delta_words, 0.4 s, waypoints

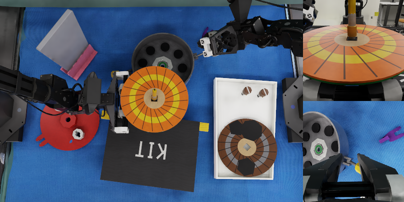R 133 686 315, -58 77 27, 78 41 48, 25. L -9 655 141, 100 -1 0, 0 -1 -100, 7. Camera 792, -2 98 21, 100 2 0

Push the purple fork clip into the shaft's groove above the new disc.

R right 7 down 6 away 33 tipnear 17 cw 20 tipright 10 open 1 L right 0 tipaway 0 close 7
